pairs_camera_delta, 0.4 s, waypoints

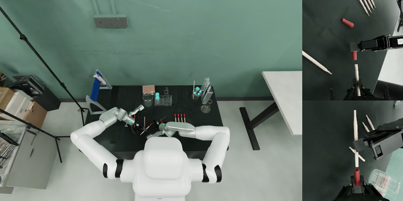R 12 188 1322, -51 -8 85, -49 -79 -37, 13. L -50 234 1291, 68 52 51, 54 12 -84, 5. Camera 1283, -1 -53 -85

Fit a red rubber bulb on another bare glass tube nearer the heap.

R: position x=-5 y=+5 z=-4 rotation rx=-0.1 ry=-0.1 rz=-0.1 grip=-13 | L: grip=-5
